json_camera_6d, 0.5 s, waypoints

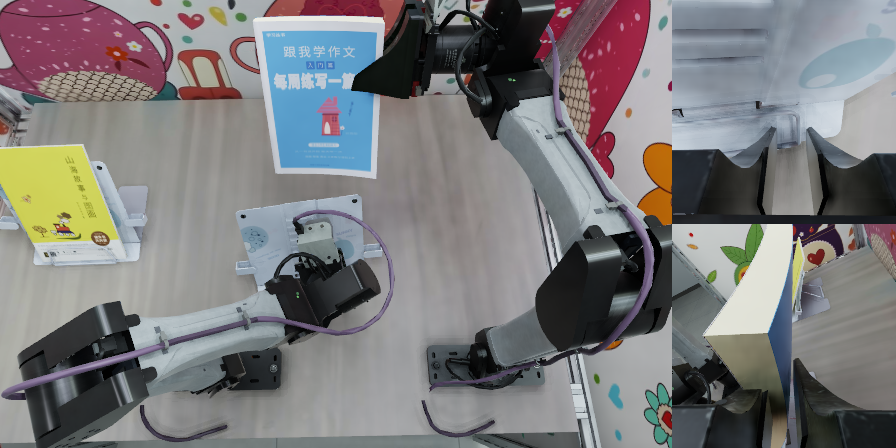R 27 -193 555, -100 -1 1, 1 -69 72, 14. L 3 111 795, 16 -28 95, 96 -19 -21, 24. Camera 810, -1 -35 -94
{"right": {"position": [0.027, -0.193, 0.555], "rotation": [0.000, -0.723, -0.691, 0.013, -0.691, 0.723], "gripper": 0.014}, "left": {"position": [0.003, 0.111, 0.795], "rotation": [-0.240, -0.942, -0.236, 0.958, -0.191, -0.213], "gripper": 0.024}}

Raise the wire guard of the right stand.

{"right": {"position": [0.027, -0.193, 0.555], "rotation": [0.000, -0.723, -0.691, 0.013, -0.691, 0.723], "gripper": 0.000}, "left": {"position": [0.008, 0.106, 0.791], "rotation": [-0.251, -0.936, -0.246, 0.953, -0.196, -0.229], "gripper": 0.023}}
